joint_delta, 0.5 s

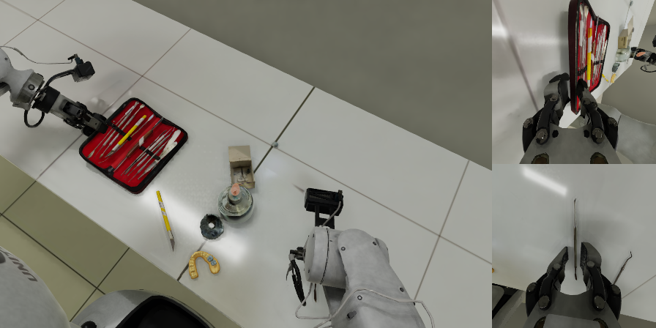R joints -30 -32 13 -102 -19 21 60, 412 -249 12, 24 11 -96, 40 -92 0, 22. L joints 79 -45 -85 -78 -2 -12 -72, 395 327 38, 27 -68 -68, -1 -70 71, 13. Camera 190 -217 733, 39 25 -88, 54 -84 0

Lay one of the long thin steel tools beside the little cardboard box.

R500500499501500500500478 L500500500500500500500496
